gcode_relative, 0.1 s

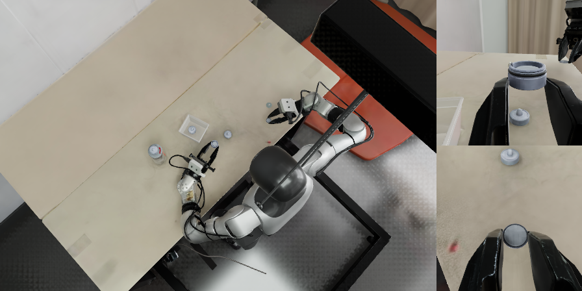R 206 -219 66, 41 74 -53, 87 -49 -2, 18. L 265 13 92, 22 -95 20, -97 -23 1, 25. Camera -24 255 1392, 21 -19 -96, -67 -74 0

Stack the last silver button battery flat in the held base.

T1 G91 G1 X0.4 Y0.0 Z0.0 A0.0 B0.0 C0.0 S0.0
T2 G91 G1 X0.0 Y0.0 Z0.0 A0.0 B0.0 C0.0 S0.0
